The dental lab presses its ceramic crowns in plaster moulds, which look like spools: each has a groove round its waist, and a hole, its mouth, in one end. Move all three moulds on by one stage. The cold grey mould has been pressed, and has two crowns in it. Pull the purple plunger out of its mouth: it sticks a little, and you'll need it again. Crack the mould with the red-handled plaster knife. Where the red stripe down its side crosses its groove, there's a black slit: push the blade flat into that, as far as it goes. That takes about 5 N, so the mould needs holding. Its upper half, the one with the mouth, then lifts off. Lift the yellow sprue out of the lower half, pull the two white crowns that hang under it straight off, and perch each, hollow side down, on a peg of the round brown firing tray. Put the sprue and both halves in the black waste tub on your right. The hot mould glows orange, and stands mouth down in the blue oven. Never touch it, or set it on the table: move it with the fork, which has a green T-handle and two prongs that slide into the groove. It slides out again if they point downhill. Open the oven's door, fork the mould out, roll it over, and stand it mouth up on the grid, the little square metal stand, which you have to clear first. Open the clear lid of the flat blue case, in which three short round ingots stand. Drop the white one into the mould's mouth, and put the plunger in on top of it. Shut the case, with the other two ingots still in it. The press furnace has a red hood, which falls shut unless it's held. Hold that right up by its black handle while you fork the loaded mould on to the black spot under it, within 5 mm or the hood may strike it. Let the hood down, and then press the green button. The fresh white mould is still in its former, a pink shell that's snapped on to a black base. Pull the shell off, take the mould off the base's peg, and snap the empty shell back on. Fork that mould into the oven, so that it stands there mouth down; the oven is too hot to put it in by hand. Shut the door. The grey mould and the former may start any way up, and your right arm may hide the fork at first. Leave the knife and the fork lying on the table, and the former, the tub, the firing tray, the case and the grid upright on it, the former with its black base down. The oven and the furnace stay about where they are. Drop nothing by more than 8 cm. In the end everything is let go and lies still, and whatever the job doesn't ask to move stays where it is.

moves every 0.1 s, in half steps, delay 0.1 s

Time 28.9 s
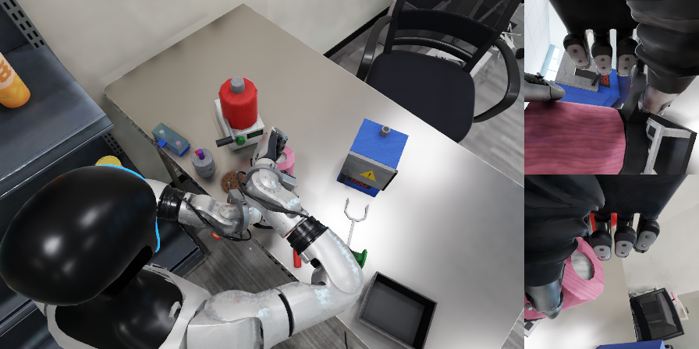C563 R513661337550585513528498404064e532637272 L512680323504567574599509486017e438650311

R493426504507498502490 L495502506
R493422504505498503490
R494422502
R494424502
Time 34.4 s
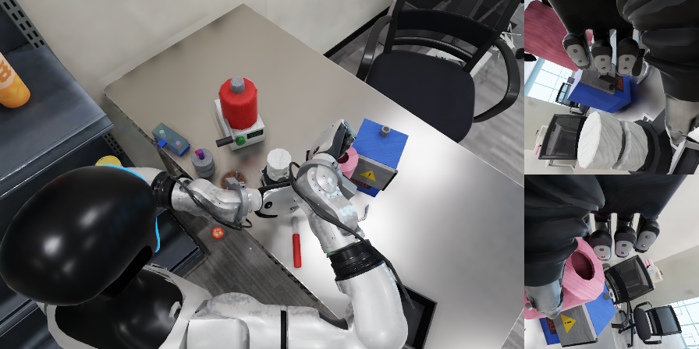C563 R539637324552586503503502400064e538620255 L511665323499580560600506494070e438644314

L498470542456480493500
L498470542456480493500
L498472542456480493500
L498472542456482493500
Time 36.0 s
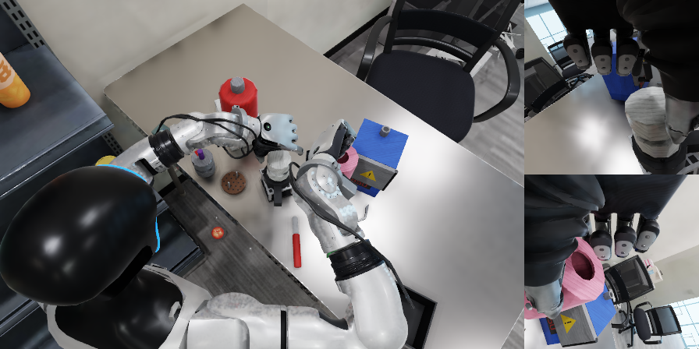C563 R539637324552586503503502400064e538620255 L511657340501600499598500520070e442635315

hold
L499510502
L499518502
L499522502
L501514502
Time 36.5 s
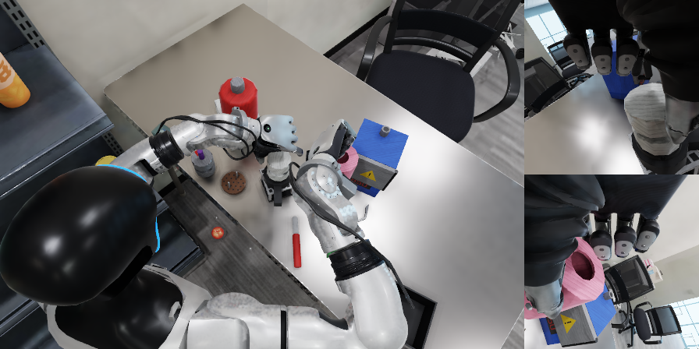C563 R539637324552586503503502400064e538620255 L510659340500600499598500520070e442635315

L501512502
L501516502
L501518502
L499520502
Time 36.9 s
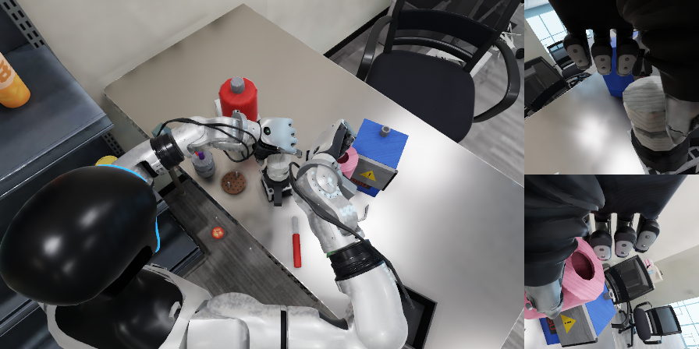C563 R539637324552586503503502400064e538620255 L510662341500600500598500520070e442636315

L500514500
L500508500
hold
hold
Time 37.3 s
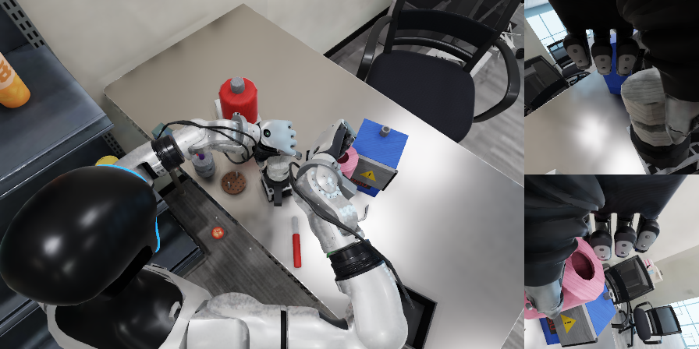C563 R539637324552586503503502400064e538620255 L510663341500600500598500520070e442637315

hold
L500502500499500502464
L500502500499500502464
L500500500500500500483
L500500500500500500487
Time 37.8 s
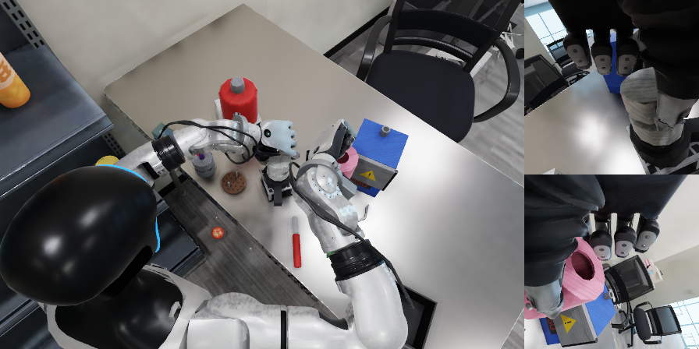C563 R539637324552586503503502400064e538620255 L510663341500600499598500520051e442637315

L500500500500500500487
L500500500500500500487
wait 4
L500478500
L500458500
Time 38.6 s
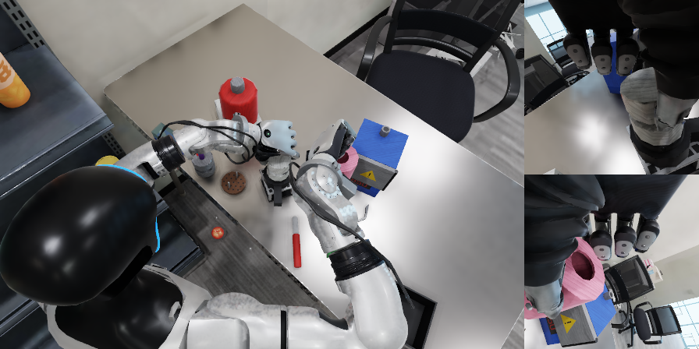C563 R539637324552586503503502400064e538620255 L510663341499600500598501521051e442636315

L498422494499502498490
L497398490499506496490
L482426470499518496490
L471466452496528495490
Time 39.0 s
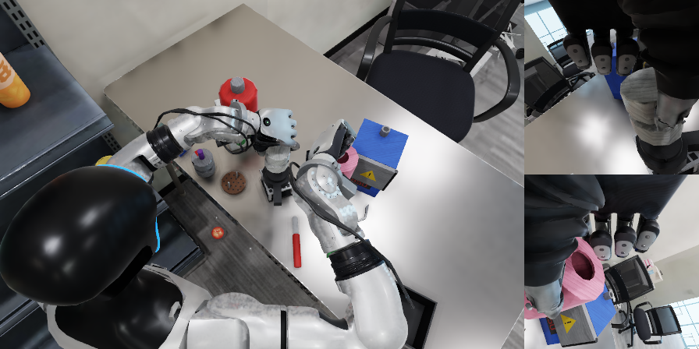C563 R539637324552586503503502400064e538620255 L509651340498600501598502518051e441633316

L464512444496532495490
L468532443498534494490
L470546444501532496490
L483526464501522496490
